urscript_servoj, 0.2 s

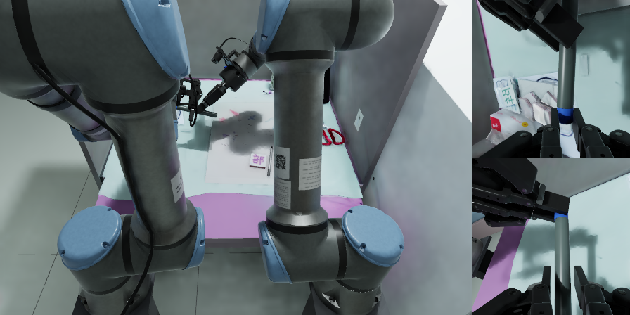R joints 93 -57 88 -81 -41 -100, 509 98 130, -47 73 -50, 82 14 -55, 25. L joints -83 -90 -142 2 87 102, 500 179 148, 63 3 -77, -77 12 -63, 15. Camera -335 6 756, 71 -2 -70, -1 -100 1
servoj([1.6207, -0.9975, 1.5443, -1.4077, -0.7184, -1.7457]) # right
rq_move(183) # right
servoj([-1.4482, -1.5767, -2.4869, 0.0399, 1.5152, 1.7752]) # left
rq_move(211) # left

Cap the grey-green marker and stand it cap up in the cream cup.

servoj([1.6124, -0.9976, 1.5258, -1.3823, -0.7238, -1.7552]) # right
rq_move(133) # right
rq_move(255) # left
